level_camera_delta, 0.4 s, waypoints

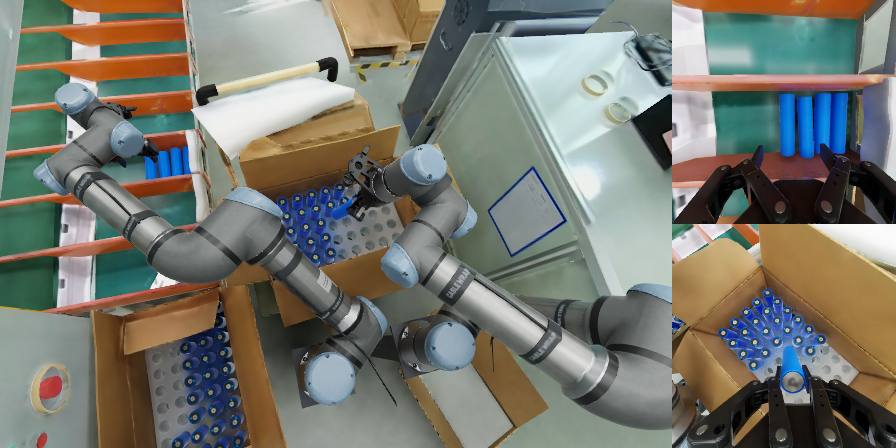R 137 781 352, -28 95 14, 46 0 89, 35. L -521 952 541, 2 100 6, 97 -3 24, 88. Camera 1083, 11 93 35, 99 -11 0

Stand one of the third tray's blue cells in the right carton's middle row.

R500501500500500500465 L470570520500501500500
